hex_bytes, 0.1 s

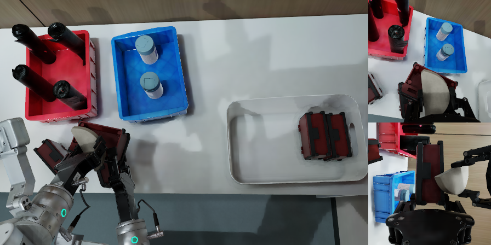R -201 665 97, -27 12 96, -8 -99 10, 46. L -243 609 111, 6 71 71, 92 -31 23, 45. Camera 861, -9 96 25, 100 9 0

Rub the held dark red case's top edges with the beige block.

8047FB7FF800800800FF182B7808227EB8108086A3
